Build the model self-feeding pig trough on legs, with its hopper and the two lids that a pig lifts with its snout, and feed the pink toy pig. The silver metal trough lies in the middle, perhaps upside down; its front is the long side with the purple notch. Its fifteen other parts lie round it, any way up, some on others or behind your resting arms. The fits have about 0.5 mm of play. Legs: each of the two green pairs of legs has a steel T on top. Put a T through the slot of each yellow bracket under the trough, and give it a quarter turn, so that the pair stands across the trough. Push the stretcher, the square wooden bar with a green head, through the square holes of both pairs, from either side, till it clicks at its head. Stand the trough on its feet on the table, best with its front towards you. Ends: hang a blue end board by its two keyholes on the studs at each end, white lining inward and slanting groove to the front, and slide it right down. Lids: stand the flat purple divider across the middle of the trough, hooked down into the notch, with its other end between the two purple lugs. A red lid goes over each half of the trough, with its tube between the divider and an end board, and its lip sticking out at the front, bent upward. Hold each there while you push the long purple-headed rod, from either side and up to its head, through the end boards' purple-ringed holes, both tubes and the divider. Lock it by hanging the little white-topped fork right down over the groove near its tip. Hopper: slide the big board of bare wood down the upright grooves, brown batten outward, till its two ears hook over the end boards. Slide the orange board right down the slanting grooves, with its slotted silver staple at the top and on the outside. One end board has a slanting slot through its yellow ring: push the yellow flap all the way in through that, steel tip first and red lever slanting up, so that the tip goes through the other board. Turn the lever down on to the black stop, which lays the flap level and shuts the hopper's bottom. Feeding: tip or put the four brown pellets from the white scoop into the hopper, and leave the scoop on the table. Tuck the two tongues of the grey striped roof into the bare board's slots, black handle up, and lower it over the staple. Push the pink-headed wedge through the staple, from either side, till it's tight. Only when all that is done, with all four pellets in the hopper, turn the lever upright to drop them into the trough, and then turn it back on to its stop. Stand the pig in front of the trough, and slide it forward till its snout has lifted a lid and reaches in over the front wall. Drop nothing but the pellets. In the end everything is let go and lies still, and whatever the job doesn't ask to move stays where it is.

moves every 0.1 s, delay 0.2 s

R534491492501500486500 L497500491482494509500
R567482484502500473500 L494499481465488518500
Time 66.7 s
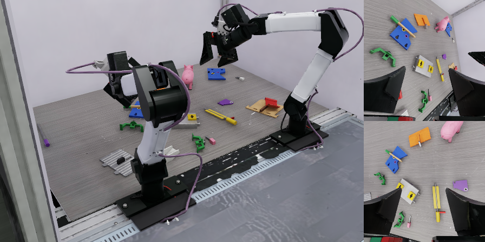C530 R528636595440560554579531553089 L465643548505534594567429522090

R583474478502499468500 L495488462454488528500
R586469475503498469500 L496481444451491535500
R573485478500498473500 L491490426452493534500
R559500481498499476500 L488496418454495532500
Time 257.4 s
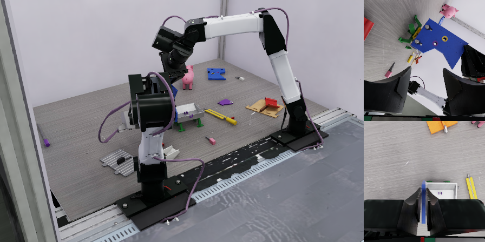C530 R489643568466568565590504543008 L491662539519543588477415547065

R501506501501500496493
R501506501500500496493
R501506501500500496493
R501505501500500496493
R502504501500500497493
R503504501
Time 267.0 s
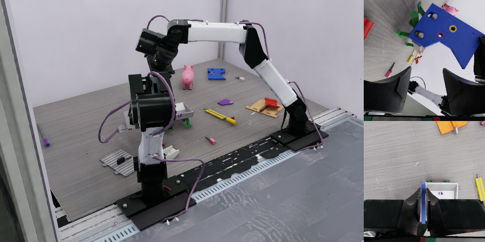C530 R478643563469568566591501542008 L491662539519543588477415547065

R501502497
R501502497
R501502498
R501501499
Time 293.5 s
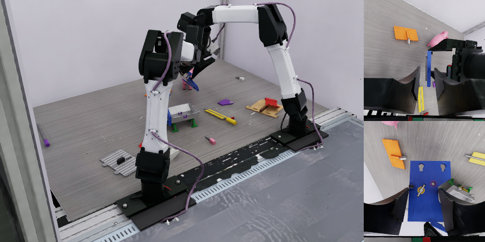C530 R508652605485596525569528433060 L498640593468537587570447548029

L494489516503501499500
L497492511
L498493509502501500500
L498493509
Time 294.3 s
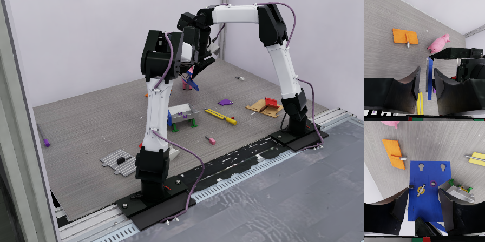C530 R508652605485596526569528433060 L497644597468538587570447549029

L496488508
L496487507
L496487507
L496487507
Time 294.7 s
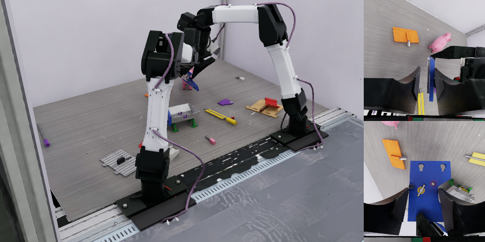C530 R508652605486596526569528433060 L497645598468539587570448549029

L496486507
L496487506
L498490504
L500494502
L501498500
L501498500
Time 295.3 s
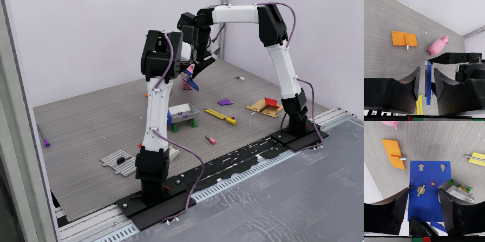C530 R509652605486596526569528433060 L496642599469537587570447548029

hold
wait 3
L501499500500499500471
L501499500500499500471
L500499500500499500481
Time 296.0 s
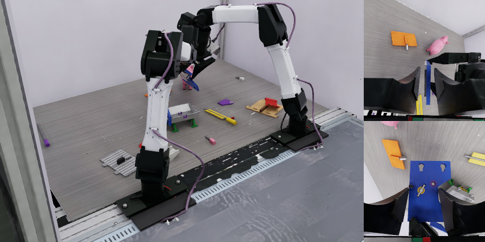C530 R509652605486596526569528433060 L496642600469537588570446547019

L499501499499499501493
L499501499499499501493
L499501499499499501493
L498501499
L498501499
L498501499
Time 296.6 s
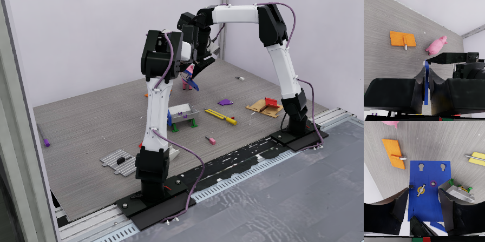C530 R508652605485596526569528433060 L497642600469537588570446547008

L498501499
L498501499
L498501499
L498501499
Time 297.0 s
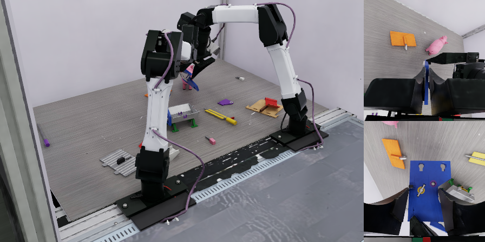C530 R508652605485596525569528433060 L497641600469537588570446547008

L498501499
L498501499
L498501499
L498501499
L498501499
L499501499
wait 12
R501500500500500500530
R500500500500500500530
R501500500500500500529
L505499502502502498493
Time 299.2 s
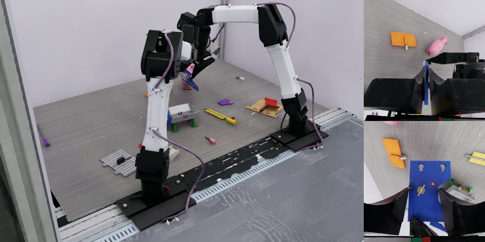C530 R508652605485595526569529433086 L495642599466537586570449550008

L507497504503503497493
L507497504503504496493
L506497504503503497493
R500489499501500501500 L506497504503503497493
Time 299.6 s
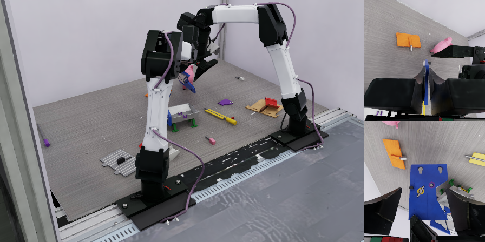C530 R508652605485595526569529433088 L495643599465538586570450551008

R500478499502501502500 L504497503502502497493
R502472497 L503499501
R504467497502501502500
R505462493
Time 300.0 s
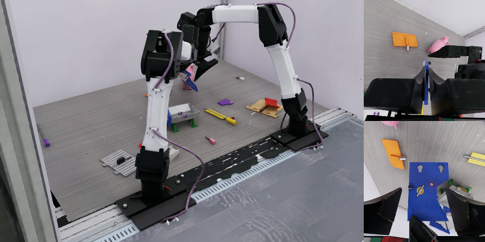C530 R509651605486596526569528433089 L496642600468537587570447548008

R505461490501500502500
R515475487497496500500
R525490484494493498500
R531499479490487497500 L484498494501493501493
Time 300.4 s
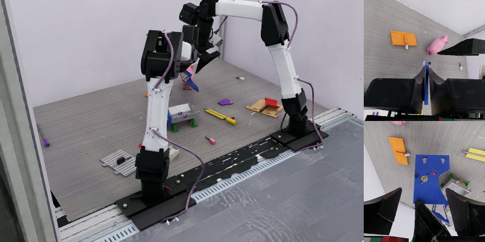C530 R511641604484595527568530433089 L497642599469537587570447547008

R533505474487482497500 L470497487501488502493
R530507475484478499500 L459493483502484503493
R528508473483474501500 L453482482504482503493
R525508472482471504500 L448470479506480504493
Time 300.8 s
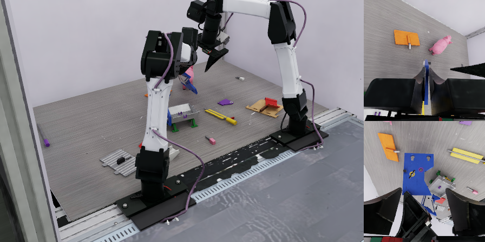C530 R520641599486597518576522439089 L492647597464539585568449553008

R524508472481469506500 L446466475506479505493
R521510473480467509500 L437463465506474507493
R518513475479467511500 L430463458505471508493
R514512478479467516500 L427458446505468509493
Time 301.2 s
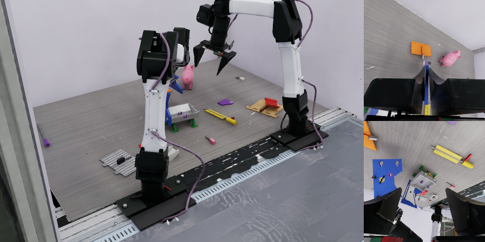C530 R529645594483598499589515456089 L478641592448534579559448562008

R510510481480468520500 L428454437504466510493
R501512490483469526500 L451438434505471510493
R493516498485469530500 L472423436506476510493
R480519511489473531500 L507423447501491509493
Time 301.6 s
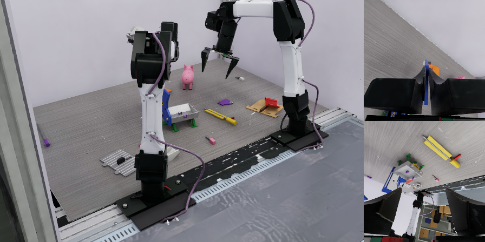C530 R535647591473594478595522479089 L458627578426524563544446572008

R470519522493477532500 L533426459496502508493
R465518519496483526500 L563445479490517506493
R462515513498487520500 L579466492483525506493
R469516505496492512500 L586488496477530507493
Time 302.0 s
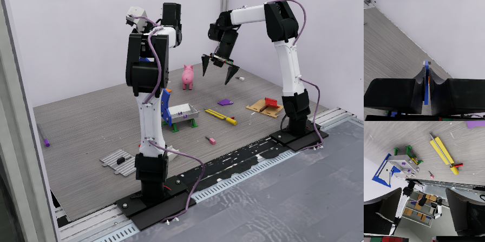C530 R532656595462584462592540496089 L465603567424516563545442568008

R474519500493496506500 L589499498474534509493
R480515497492498504500 L591514499472536510493
R484509496493498505500 L591525498470537511493
R486501498496499506500 L588539500468535512493
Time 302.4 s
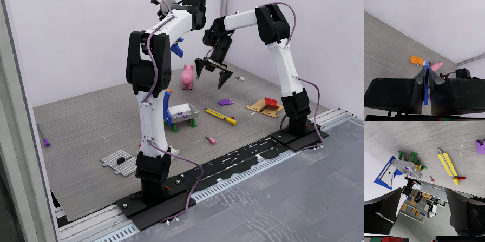C530 R527662597461582458591542499089 L493596569447523582567452556008

R486497499497500507500 L584549501467534512493
R487497500497500507500 L562566508467528512493
R487497499497500506500 L541577513466522512493
R488497499497499505500 L517583517468515512493
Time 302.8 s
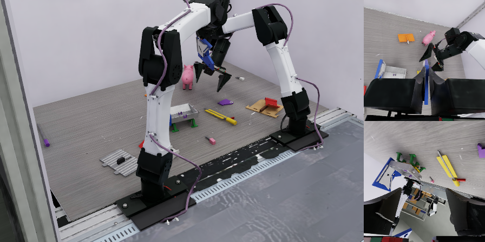C530 R527662596461582458590543499089 L520606573474541587586469541008

R491499499497499504500 L504582520470510511493
R495500498498499502500 L487575518474504509493
R499501498 L479565515478501508493
L475556510482500506493
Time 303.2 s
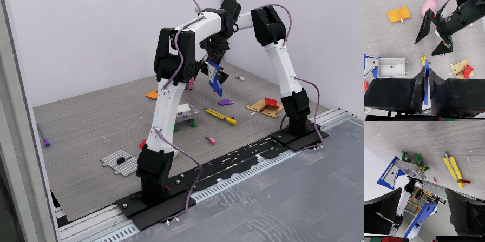C530 R523662596457579455588547498089 L524633581478563574592488538008

L475550506485499506493
L477525501492500504493
L479506497496500503493
L486498494498502503493
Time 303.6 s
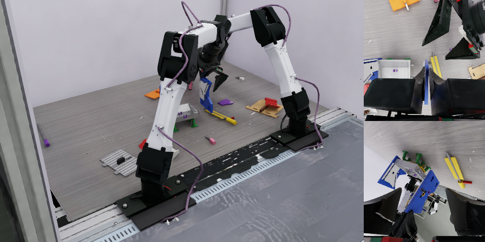C530 R523662596457578455588547498089 L517648585474572564591496542008

L492490495
L496486495501502502493
L497485495
L496484494
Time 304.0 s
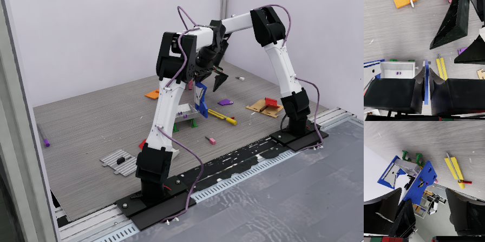C530 R523662596457578455588548499089 L514652585473573562591498542008

L496485494
L496486494
L497491495
L497499495
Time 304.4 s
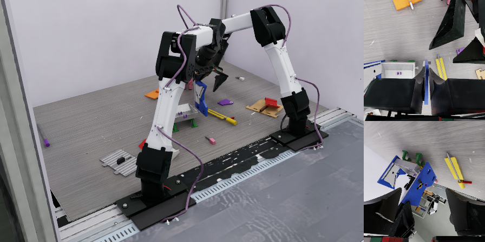C530 R523662596457578455588548499089 L514648585474572564591497541008

L497505496497500502493
L498506497497500502493
L499505498
L499504500
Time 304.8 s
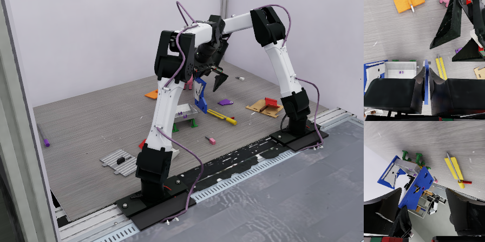C530 R523662596457578455588548499089 L514647584474572564592498540008

L500503501
L500503502
L501503502
L500503502
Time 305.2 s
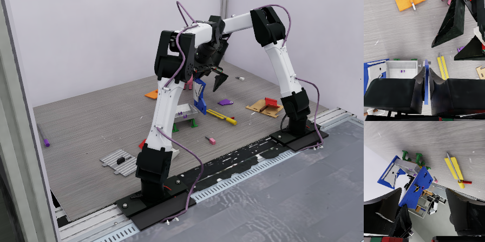C530 R523662596457579455588547499089 L513647583473572563592499540008

L500502502
L500502502
L501502502
L501502502
L501502502
L500501502
L500499502
L501498502
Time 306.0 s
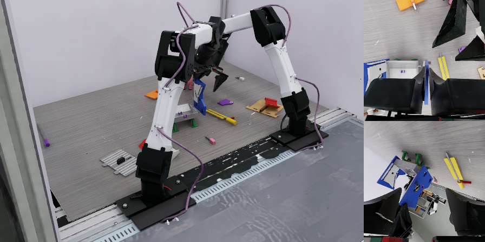C530 R524662596457579455588547499089 L513648583473573563591500540008

L501497501
L498497500502499500493
L495498499
L493498498502498501493
L492498497
L491499495
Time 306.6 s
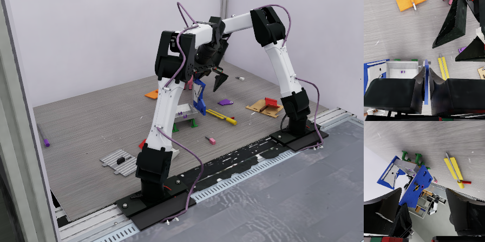C530 R524662596457579455588547499089 L513648583472572563591500541008

L492498495
L493495496
L494491497
L495489498
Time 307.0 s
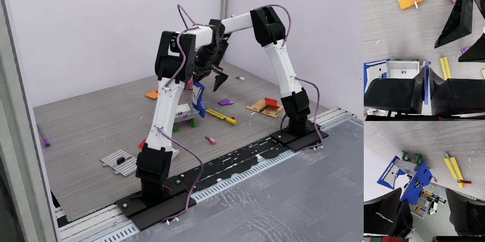C530 R524662596457579455588547499089 L512650583471573562591502541008

L495489497
L494490497
L495490497
L496491499
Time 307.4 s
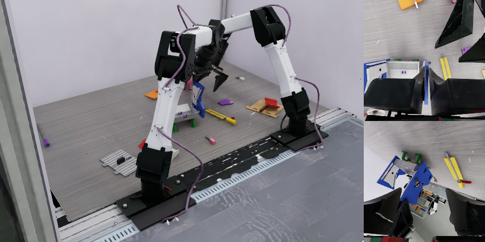C530 R524662596457579455588547499089 L512650582471572562591501541008

L499494500
hold
L501504500
L501505499
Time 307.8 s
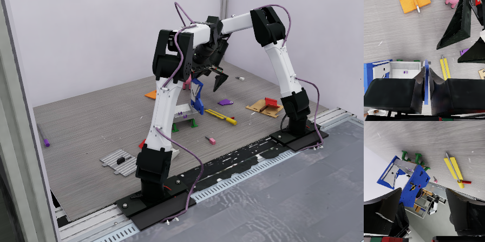C530 R524662596458579455588547499089 L511647582471571564591499542008

L501504499
L501504500
L501503500
L501503500
L501502500
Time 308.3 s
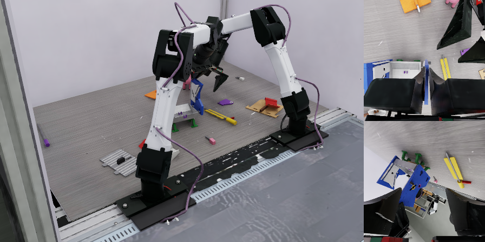C530 R524662596458579455588547499089 L510647582471571564591499542008

L501502500
L501502500
L501502500
L501502500
L501502500
L501502500
L501502500
L501502500
L501502500
L500502500
L500503500498500500493
L500504499
L501503499
hold
L501498499
L501497499
L501497499
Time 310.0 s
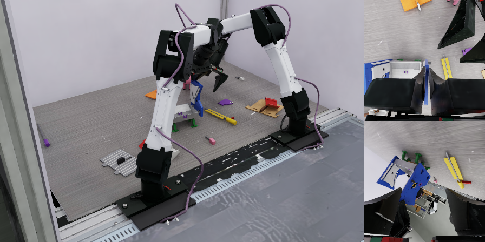C530 R524662596458579455588547499089 L510649582470572563591501542008

L501497500
L501497500
hold
hold
hold
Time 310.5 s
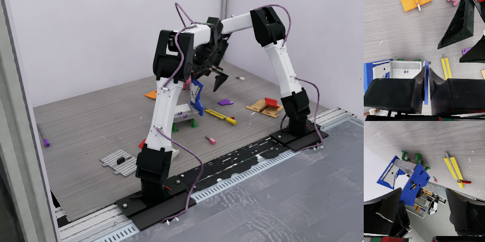C530 R524662596458579455588547499089 L510648582470572563591500542008

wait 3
L498500500
L496499499
L497499499
L497499499
L497499499
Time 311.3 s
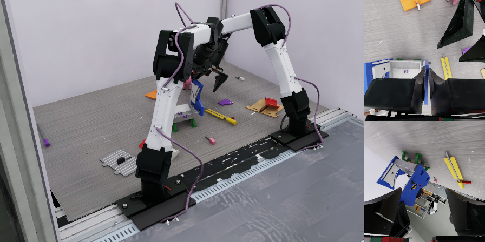C530 R524662596458579455588547499089 L510648582471572563591500542008

L497499499
L496499499
L497499499
L497499499
L498499499
L497499498501501500493
L495498498
L493497496
L490493496
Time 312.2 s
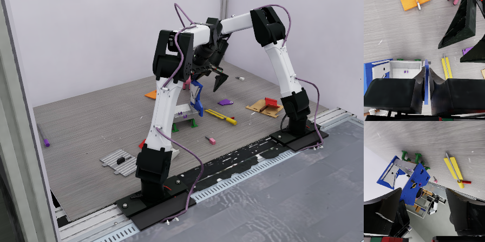C530 R524662596458579455588547499089 L510649582471573563591500542008

L489492496
L490492496
L492492497
L493492498
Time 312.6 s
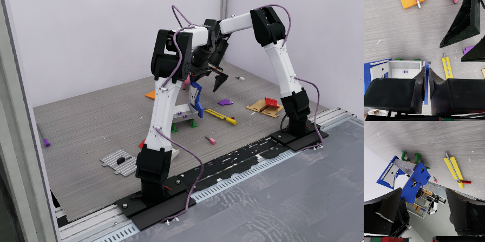C530 R524662596458579455588547499089 L509650581473573563591498542008

L494492498
L494492498
L494493498
L494494498
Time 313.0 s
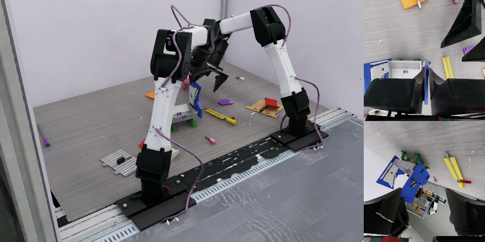C530 R524662596458579455588547499089 L509649581473573563591498541008

L495497498
L497501499
L499503499
L500502499
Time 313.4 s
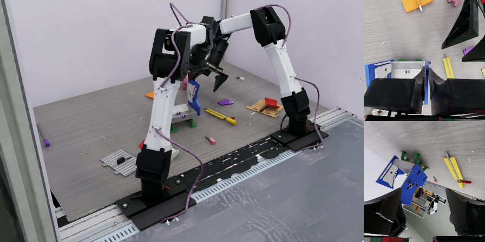C530 R524662596458579455588547499089 L507647581473572564591499540008

L501502500
L502501501
L504501501
L504501501
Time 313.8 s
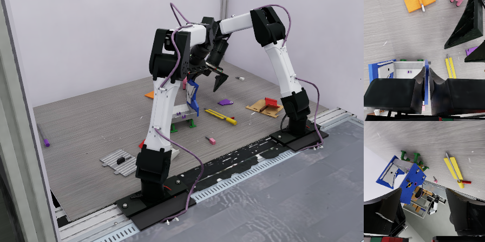C530 R524662596458579455588547499089 L506647580471572563591501541008

L504501501
L503501501
L503502501
L502502501
L503501501
L502501501
L502501501
L501501501
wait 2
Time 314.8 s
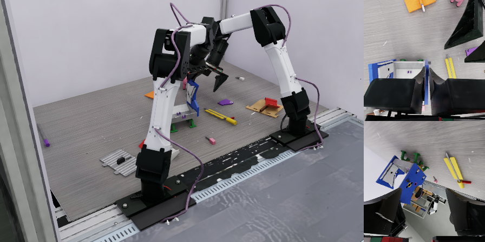C530 R524662596458579455588547499089 L507647580471572563591500542008

L501501501
L502501501
L502503501500499499493
L502505502501499498493
L501507502
L500509502501498498493
L500511501500499499493
L499513500
L499512500
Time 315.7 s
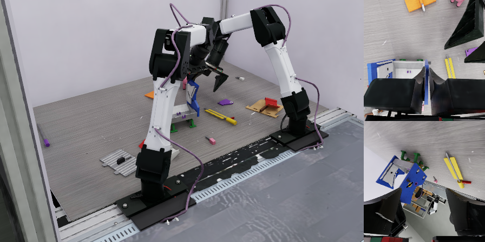C530 R524662596458579455588547499089 L507648580471572563590499543008

L499512500
L499512499
L500512499
L500511499
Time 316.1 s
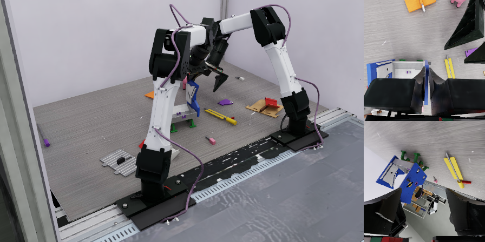C530 R524662596458579455588547499089 L506648580471571564590499543008

L500511499
L500511499
L500511499
L500511499
